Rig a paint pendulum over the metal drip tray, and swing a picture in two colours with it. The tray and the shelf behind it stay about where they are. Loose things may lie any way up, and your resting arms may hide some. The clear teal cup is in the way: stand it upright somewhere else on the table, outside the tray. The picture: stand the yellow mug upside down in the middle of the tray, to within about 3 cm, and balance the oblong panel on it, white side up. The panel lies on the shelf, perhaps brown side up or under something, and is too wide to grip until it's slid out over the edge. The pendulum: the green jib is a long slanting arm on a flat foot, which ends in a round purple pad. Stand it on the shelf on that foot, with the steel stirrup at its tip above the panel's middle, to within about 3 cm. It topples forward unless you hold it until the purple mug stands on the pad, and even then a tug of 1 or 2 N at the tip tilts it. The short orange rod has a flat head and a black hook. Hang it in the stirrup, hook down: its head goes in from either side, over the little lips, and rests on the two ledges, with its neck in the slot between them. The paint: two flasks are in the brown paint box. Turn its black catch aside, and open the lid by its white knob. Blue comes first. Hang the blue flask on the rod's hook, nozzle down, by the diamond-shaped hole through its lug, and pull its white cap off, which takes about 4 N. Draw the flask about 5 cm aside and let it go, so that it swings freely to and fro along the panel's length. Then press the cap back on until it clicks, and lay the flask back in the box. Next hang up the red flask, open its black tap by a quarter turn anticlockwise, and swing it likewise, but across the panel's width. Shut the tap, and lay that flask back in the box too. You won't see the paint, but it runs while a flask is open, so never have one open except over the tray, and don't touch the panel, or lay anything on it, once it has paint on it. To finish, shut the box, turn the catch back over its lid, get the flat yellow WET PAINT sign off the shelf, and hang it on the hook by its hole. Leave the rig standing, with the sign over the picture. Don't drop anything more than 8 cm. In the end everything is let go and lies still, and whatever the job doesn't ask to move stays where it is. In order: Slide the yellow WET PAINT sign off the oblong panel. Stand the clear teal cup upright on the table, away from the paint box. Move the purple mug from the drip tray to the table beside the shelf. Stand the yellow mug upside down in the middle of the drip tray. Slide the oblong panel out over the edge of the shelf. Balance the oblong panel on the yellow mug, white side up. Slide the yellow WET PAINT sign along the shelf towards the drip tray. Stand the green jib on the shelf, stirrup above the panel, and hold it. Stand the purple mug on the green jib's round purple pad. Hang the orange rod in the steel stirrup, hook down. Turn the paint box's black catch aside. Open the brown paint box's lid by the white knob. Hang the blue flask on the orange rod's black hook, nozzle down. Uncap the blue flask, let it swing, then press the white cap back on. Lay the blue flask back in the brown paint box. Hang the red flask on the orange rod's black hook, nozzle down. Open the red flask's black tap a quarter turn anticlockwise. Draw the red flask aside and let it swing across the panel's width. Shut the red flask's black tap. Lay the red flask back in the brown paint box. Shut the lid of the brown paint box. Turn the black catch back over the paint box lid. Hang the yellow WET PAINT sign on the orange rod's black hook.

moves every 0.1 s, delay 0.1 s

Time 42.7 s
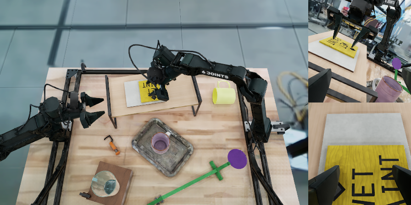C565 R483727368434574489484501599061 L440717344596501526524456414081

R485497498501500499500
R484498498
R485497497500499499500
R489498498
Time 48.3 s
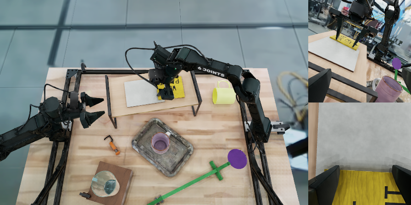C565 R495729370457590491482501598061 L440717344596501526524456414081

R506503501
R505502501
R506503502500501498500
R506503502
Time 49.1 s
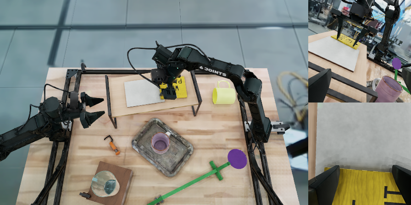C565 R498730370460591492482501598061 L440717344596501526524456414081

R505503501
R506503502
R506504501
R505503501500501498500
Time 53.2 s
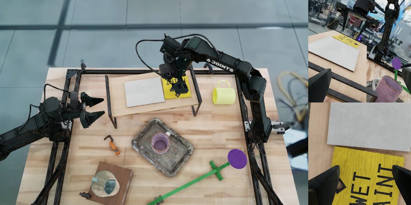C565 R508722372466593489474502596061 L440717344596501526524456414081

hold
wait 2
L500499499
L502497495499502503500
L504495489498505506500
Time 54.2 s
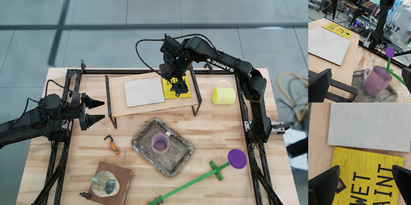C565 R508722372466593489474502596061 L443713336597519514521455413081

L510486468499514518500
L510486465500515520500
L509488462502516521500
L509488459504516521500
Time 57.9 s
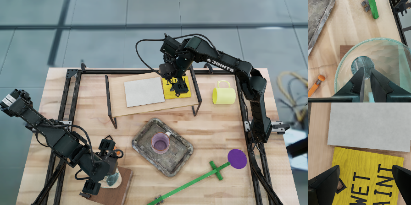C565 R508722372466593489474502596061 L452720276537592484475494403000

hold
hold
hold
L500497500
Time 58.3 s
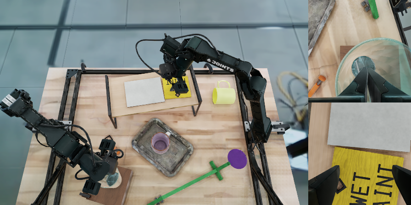C565 R508722372466593489474502596061 L452720276537592484475494403000

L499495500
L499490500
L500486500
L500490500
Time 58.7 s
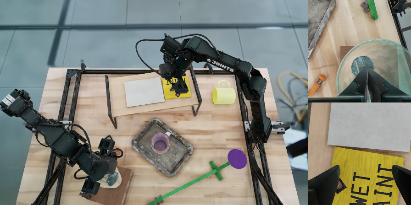C565 R508722372466593489474502596061 L452716276537592484474494404000

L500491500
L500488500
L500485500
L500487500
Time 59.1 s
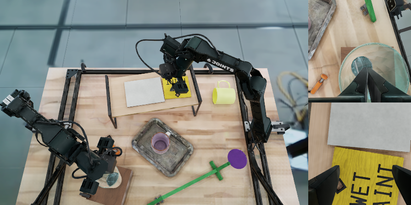C565 R508722372466593489474502596061 L452711276537592484475494404000

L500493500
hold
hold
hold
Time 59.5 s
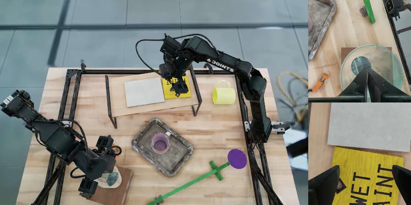C565 R508722372466593489474502596061 L452710276537592484474494404000

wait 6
L499500502500500500514
L499501503500499500507
L499501506500499500510
L498502508
L497503512500501500517
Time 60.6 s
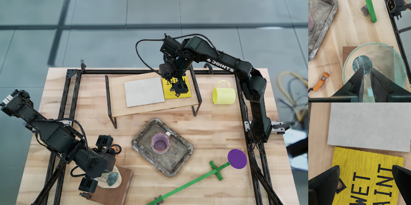C565 R508722372466593489474502596061 L451710278537592485476494403012

L497503513500501500513
L498505511500500500518
L499506510500500500511
L502509507500500500511
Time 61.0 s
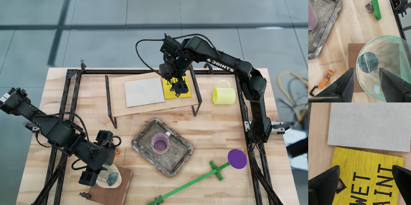C565 R508722372466593489474502596061 L451712283537592485475494403034

L503511504500500500505
L504512500
L505512499
L503508499
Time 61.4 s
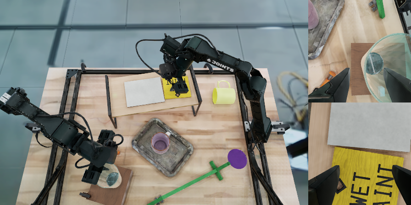C565 R508722372466593489474502596061 L452716284537592484475494403038

L503508499
L504509498
L502507499
L500502500500500500461
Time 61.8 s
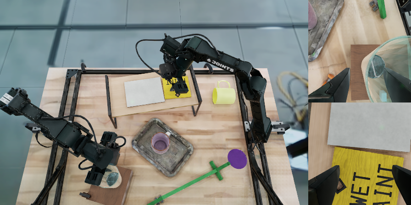C565 R508722372466593489474502596061 L453720283537592484475494403038

L500500500500500500461
L500500500500500500474
L500500500500500500494
L500500500500500500494
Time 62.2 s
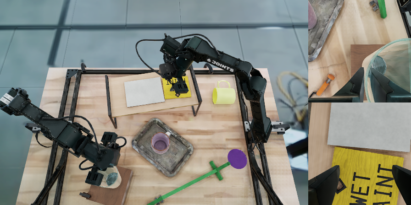C565 R508722372466593489474502596061 L453720283537592484475494403006

L500500500500500500494
L500497500
L500494500
L500489500
L500486500
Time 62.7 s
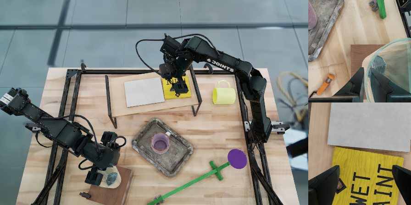C565 R508722372466593489474502596061 L453717283537592484475494403006

L500491500
L500490500
L500488499
L500484499
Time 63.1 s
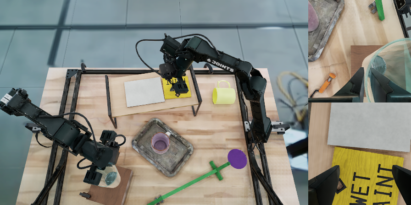C565 R508722372466593489474502596061 L453713283537592484475494403006

L500487500
L500493500
hold
hold
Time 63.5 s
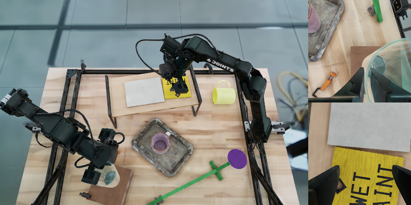C565 R508722372466593489474502596061 L453710283537592484475494403006

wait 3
L500499506500497500494
L499499523500490501494
L496498545500481501494
L489498564500472502494
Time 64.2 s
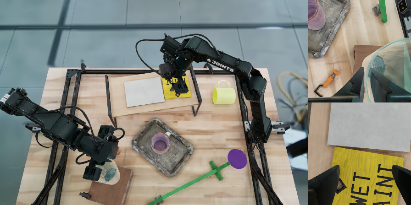C565 R508722372466593489474502596061 L453709292537592489487493401006

L480500575500465502494
L469503579499460502494
L459505576499457502494
L451507569499457502494
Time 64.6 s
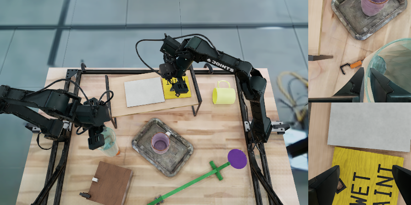C565 R508722372466593489474502596061 L443709319536593506533493406006

L446509558499459501494
L447511545500463501494
L453511532500468501494
L464509521500475501494
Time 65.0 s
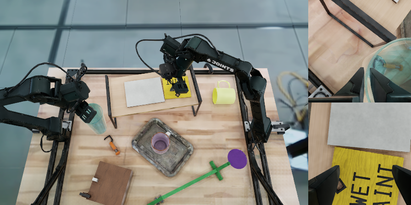C565 R508722372466593489474502596061 L420713342525594525581495441006

L478505511500485500494
L491502504500494500494
L498500501
hold
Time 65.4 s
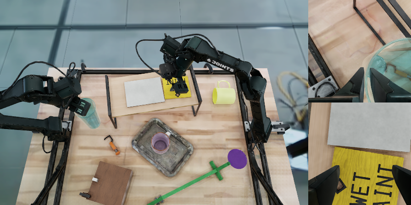C565 R508722372466593489474502596061 L415714344521594528588495452006

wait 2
L501500504500497500494
L503502513500489500494
L504504526500478500494
L503506539500468500494
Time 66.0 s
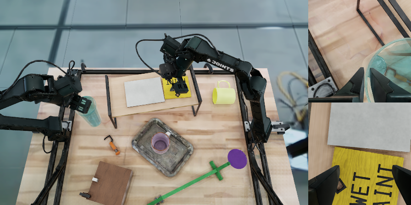C565 R508722372466593489474502596061 L415714349519593532594493465006

L498509550501461500494
L492512556502457500494
L483515559502455499494
L475516557502456499494
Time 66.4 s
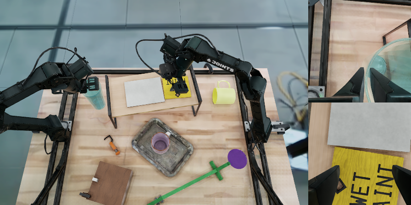C565 R508722372466593489474502596061 L412720370496593537597495523006

L470517552502459500494
L469516542503465501494
L472513531502472501494
L482509518501483501494
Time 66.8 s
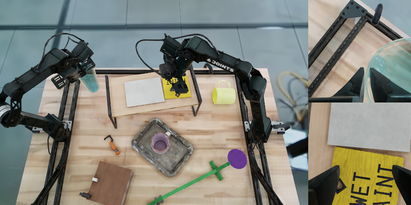C565 R508722372466593489474502596061 L402726386479591534577494563006

L493504508501493500494
L499501502
hold
hold
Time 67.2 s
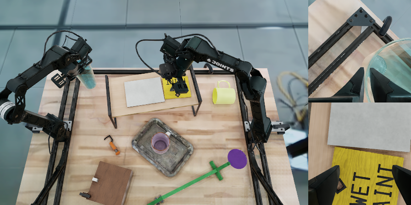C565 R508722372466593489474502596061 L399728390475591533570494571006

hold
L500502500
L500504500
L500508500
L500511500
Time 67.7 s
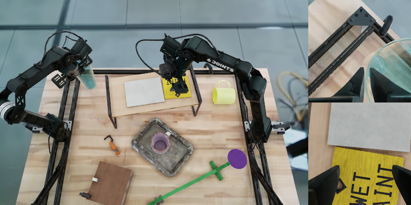C565 R508722372466593489474502596061 L399729390475591533570494571006

L500513500
L500513500
L500511500
L500509500
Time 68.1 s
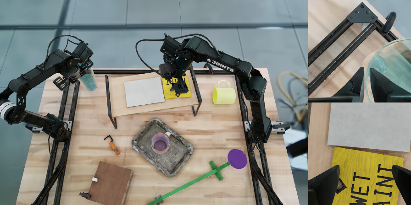C565 R508722372466593489474502596061 L399734389475591533570494571006

L500504500
hold
L500500500500500500525
L500500500500500500525
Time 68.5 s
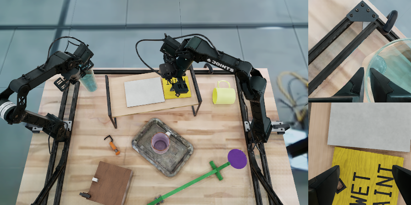C565 R508722372466593489474502596061 L399735389475591533570494571009

L500500500500500500519
hold
hold
hold
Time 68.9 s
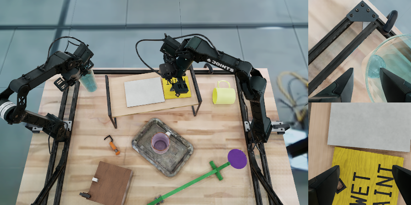C565 R508722372466593489474502596061 L399735389475591533570494571030

hold
L501497499
L502493498
L503489496
L503487495
L504486495
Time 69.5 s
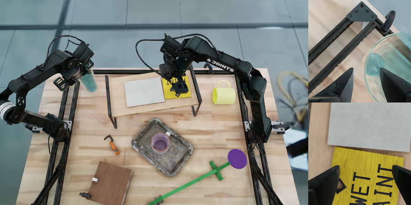C565 R508722372466593489474502596061 L400732388475591533570494571030

L503490496
L503490496
L503488496
L503486495
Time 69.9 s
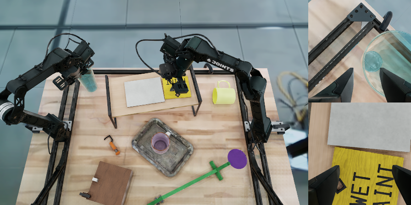C565 R508722372466593489474502596061 L401727387475591533570494571030

L503486494
L504486494
L502490496
L500496499
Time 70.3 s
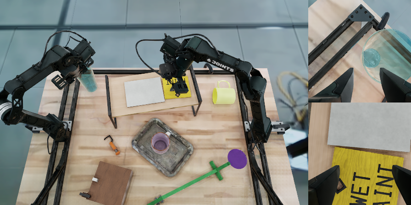C565 R508722372466593489474502596061 L403722384475591533570494571030

hold
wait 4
L507499499499501499500
L525495495499502494500
L549489489498504489500
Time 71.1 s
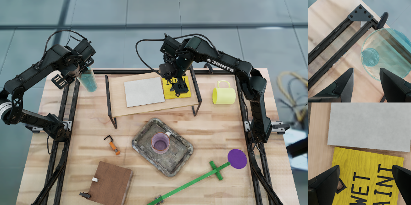C565 R508722372466593489474502596061 L406721384477591534571492570030

L565486479496505485500
L573484467493506483500
L572484458491506484500
L563484454490505486500
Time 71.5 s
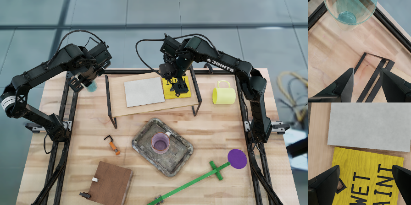C565 R508722372466593489474502596061 L430716375497596528573483566030

L548487457491504490500
L529492471494502494500
L511497488497501498500
L502499498
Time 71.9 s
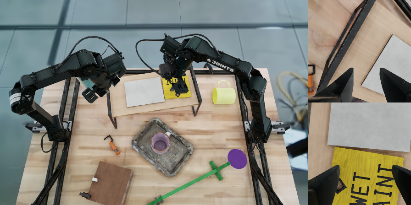C565 R508722372466593489474502596061 L447712360510598519573480565030

hold
hold
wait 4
L513504493498501499500
L543515472493503495500
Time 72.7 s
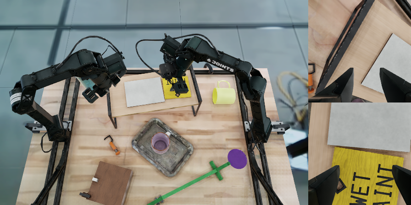C565 R508722372466593489474502596061 L448712360509598518574481565030

L575529441487505492500
L590540410481506492500
L582545391478507495500
L559543394480506498500
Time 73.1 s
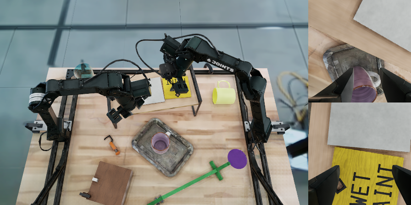C565 R508722372466593489474502596061 L476725333518598499576486563030

L532530426487504500500
L511512469495502501500
L503502495
hold
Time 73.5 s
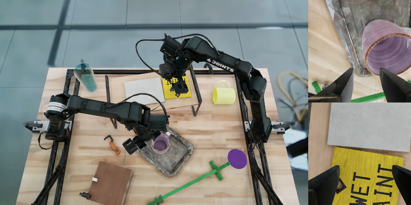C565 R508722372466593489474502596061 L488735308518597483579496561030

hold
hold
hold
L501499500500496500500
L502498498500491500500
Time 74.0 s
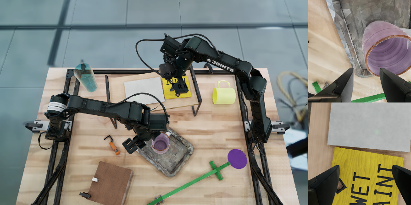C565 R508722372466593489474502596061 L488735309518597483579496561030

L503498498499489500500
L502498498500494500500
L501498499
hold
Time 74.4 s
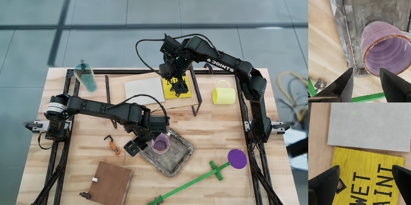C565 R508722372466593489474502596061 L489735308520597486572496569030

hold
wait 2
L499500501500503500500
L499500503500508499500
L498500503500510500500
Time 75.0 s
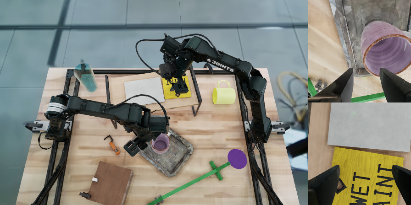C565 R508722372466593489474502596061 L488735309519597485575495566030

L499500502500505500500
hold
hold
hold
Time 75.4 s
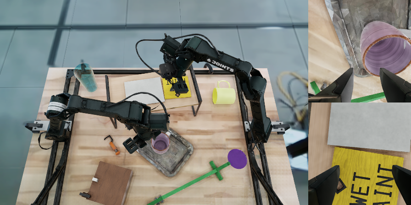C565 R508722372466593489474502596061 L488735309519597484578495562030

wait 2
L501503499500500500510
L502507498500499500510
L503511497500498500506
L503513497500497500500
